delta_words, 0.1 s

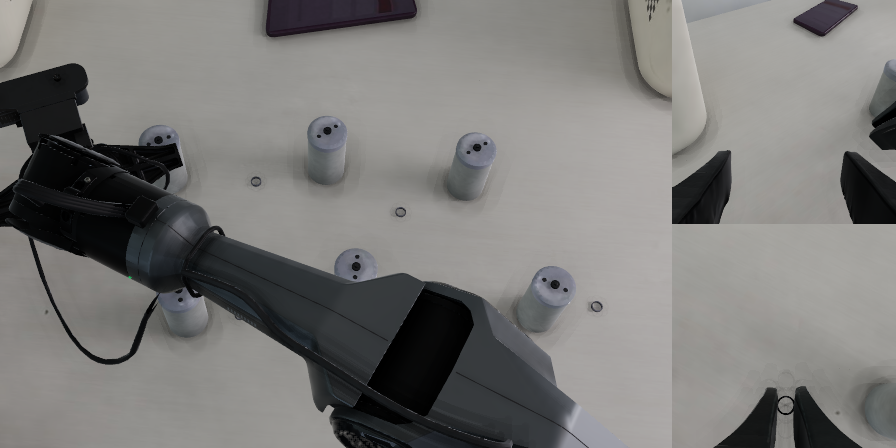R -201 658 382, -20 82 53, 93 -1 37, 12. L -327 599 386, 64 41 66, 72 0 -70, 61. Camera 701, 3 89 46, 100 -3 0

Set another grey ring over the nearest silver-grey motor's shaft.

R right 1 up 1 away 1 tipaway 0 close 1 L right 0 tipaway 0 open 1
